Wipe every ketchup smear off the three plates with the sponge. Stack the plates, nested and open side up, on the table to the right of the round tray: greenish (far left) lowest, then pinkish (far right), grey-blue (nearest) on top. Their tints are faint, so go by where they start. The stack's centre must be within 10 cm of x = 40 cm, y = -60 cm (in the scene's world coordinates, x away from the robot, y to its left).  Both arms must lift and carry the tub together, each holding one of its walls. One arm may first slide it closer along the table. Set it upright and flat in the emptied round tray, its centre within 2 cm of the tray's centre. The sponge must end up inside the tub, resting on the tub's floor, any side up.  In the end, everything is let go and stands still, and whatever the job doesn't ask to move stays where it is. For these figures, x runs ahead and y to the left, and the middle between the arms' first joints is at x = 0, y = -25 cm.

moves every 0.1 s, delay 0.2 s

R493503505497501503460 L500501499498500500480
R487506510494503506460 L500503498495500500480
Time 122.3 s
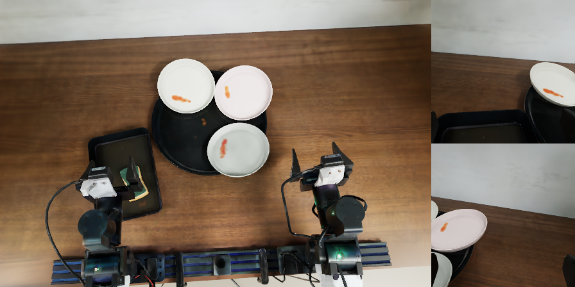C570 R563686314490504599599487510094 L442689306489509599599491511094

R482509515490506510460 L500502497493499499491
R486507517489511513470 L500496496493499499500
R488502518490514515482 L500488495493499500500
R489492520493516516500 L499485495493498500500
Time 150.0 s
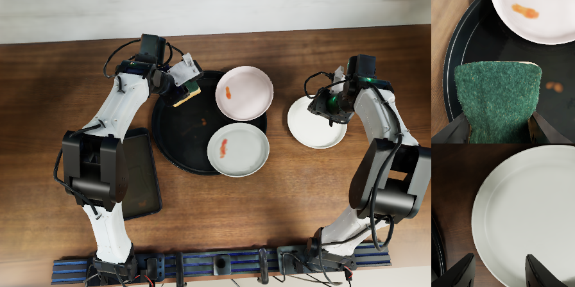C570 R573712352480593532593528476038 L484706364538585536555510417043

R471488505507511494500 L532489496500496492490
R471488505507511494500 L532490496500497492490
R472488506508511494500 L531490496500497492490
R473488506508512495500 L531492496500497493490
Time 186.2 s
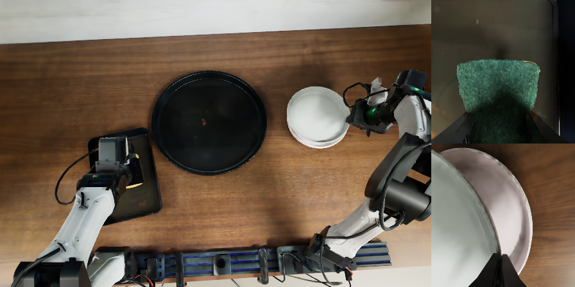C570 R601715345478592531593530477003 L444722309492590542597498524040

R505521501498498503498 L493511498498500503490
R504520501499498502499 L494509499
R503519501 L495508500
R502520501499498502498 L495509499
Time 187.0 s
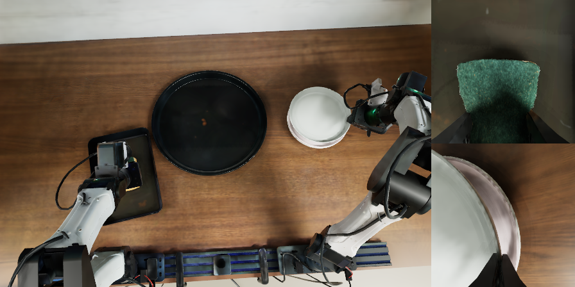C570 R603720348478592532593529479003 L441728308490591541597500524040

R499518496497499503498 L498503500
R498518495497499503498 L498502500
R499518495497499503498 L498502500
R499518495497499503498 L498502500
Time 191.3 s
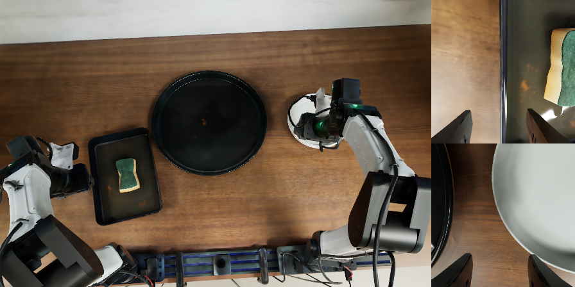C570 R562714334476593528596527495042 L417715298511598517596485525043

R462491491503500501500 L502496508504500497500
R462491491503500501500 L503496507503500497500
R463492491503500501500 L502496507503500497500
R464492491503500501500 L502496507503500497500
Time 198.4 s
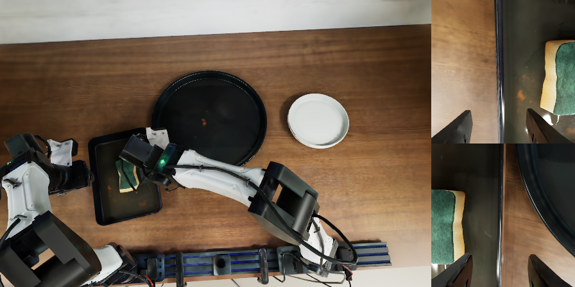C570 R462716310473591532595519524042 L417715300513597521595482524043

R498525506499501497500 L502514504
R500531506498501495500 L503518504
R500535507498501495500 L507521500
R500533508499501496500 L510523496
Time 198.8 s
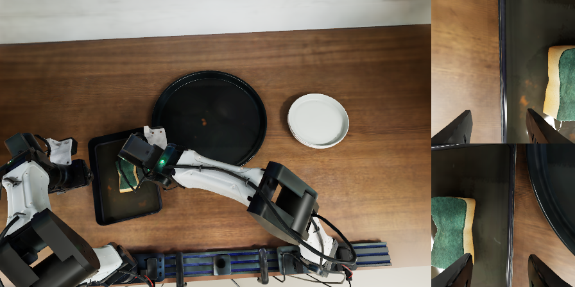C570 R460717311471590533595522524042 L415716302512597523596483524043

R500530508499500496500 L511522496498501498500
R502528506498500495500 L511518496498501498500
R503527505498500495500 L511516495497501498500
R502523505498500496500 L511516496497501498500
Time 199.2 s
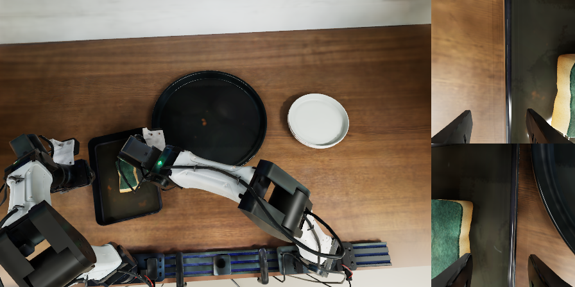C570 R458721312471590533594522525042 L415721303511597523596483524043

R502520505499500496500 L510517496
R503520505499500496500 L510516495
R503520505499500496500 L510514495
R504520505499500496500 L510513495
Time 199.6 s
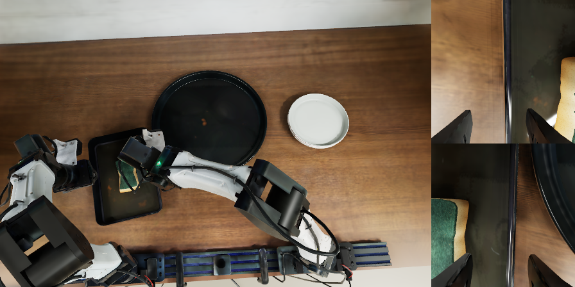C570 R458722312471590533594522525042 L416724304512597523596483524043

R504520504498501496500 L510512494
R505520504498501495500 L509510493
R505520504498501495500 L509509493
R505517503498501496500 L509508494
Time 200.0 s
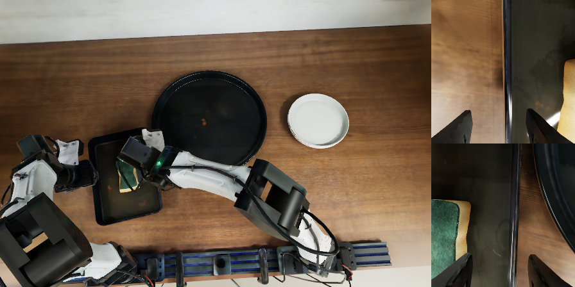C570 R457723313471590533594522525042 L416725304512597522596483524043

R504509503 L509508494
R502502502 L509508494
R500500501500500500464 L506506495499500499463
R500500500500499500464 L503504498499500500463
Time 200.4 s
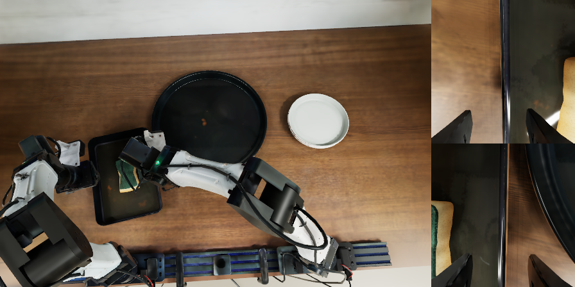C570 R459727313474591532595519524042 L417726303513597521596482524043

R501501500500500500486 L502501499500500500486
hold
hold
hold
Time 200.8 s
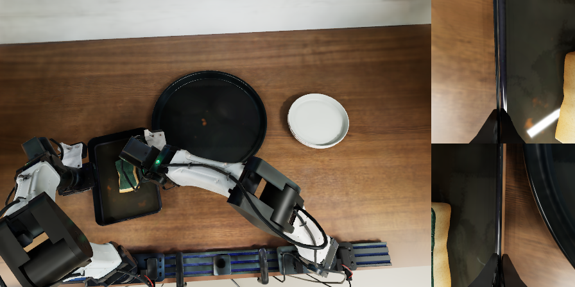C570 R459727314474591532595518524003 L418727303513597521596482524003

R499500499500500500496 L502500500500500500496
hold
hold
hold
hold
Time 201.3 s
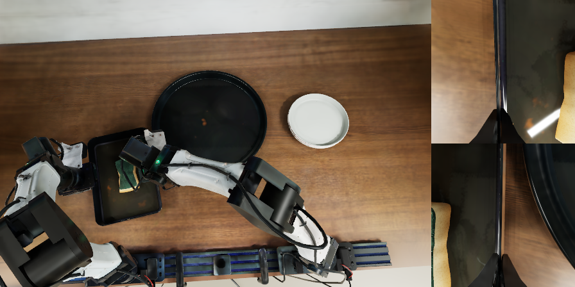C570 R459727314474591532595518524003 L418727303512597521596483524003

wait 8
R500488501 L502488500
R500476501 L502476501
R503459504 L503459506
R503445510502500503498 L504444513504500500498
R511445519505501504498 L511446525508501500498
R520450527507501504499 L520453533511502500498
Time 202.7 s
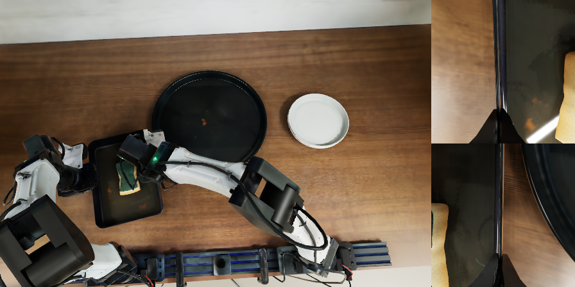C570 R460723312478594526596516524003 L419722300512598512595485527003

R526462528506500503499 L527466534510501499498
R529469525505500503499 L530472531509501498498
R530473522504500504499 L531476528508501498498
R530476520504500504499 L531478528508502498498
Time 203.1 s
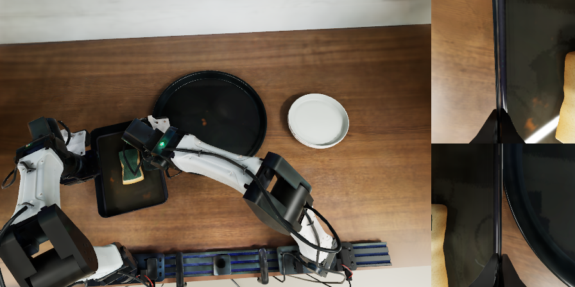C570 R467716319478593529596515524003 L425714307511598515595485526003

R529478521504500504499 L530479528508502498498
R529478522504501504499 L530480529507502498498
R530480522504501504499 L531482530507503498498
R531482522503501504499 L531484530506503498498
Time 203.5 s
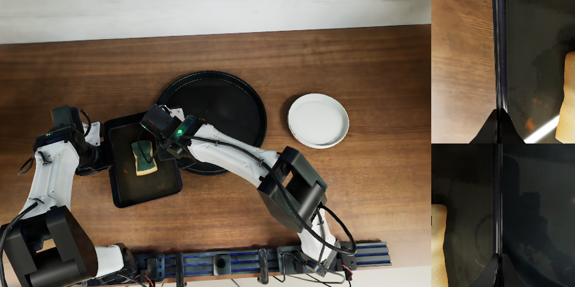C570 R476714325478593529596515525003 L434713313511598516595485528003

R531484521503501504499 L531485529506503498498
R530484521503501504499 L531486529506504498498
R531484521503502504499 L531486530506504498498
R531484521503502504499 L531486530506504498498
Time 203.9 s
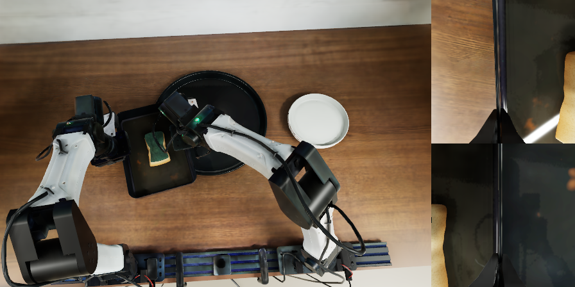C570 R484714332477593529595515526003 L443713319510598517595485528003

R531484521503502504499 L531485530506504498498
R531484520503502504499 L531485530506504498498
R531484520503502504499 L532485530506504498498
R532484520503502504499 L532485530506504498498
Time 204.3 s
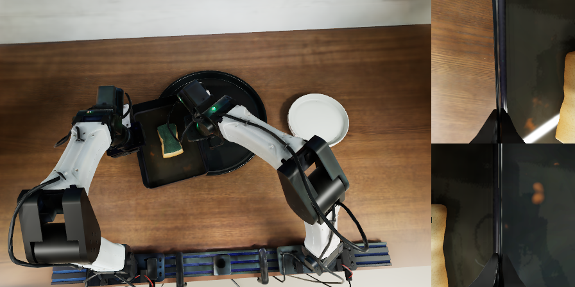C570 R493715339477593529595515526003 L452714326510598516595485529003

R532484520503502505499 L532485530506504498498
R532484520503502505499 L532485530506505498498
R532484520503502504499 L532485530506505498498
R531484520504502504499 L532485529506504498498
